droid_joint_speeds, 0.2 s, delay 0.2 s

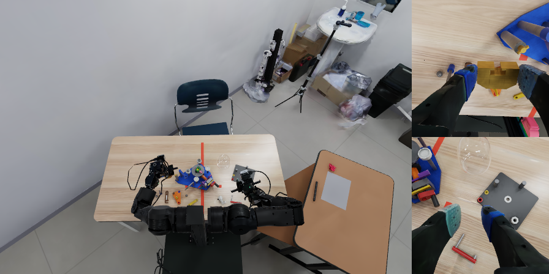R joints -22 98 -29 123 81 -18 10, 262 -216 208, 73 25 -64, 32 -95 0, 20. L joints -29 -36 24 85 -48 27 85, 323 205 140, 19 -11 -98, 18 -97 14, 42. Camera -172 -30 1359, 53 0 -85, -1 -100 -1

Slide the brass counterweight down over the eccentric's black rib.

[0.00, 0.00, 0.00, 0.00, 0.00, 0.00, 0.00, 0.78, -0.37, -0.06, 0.65, -0.03, -0.39, 0.09, -0.21, 1.00]
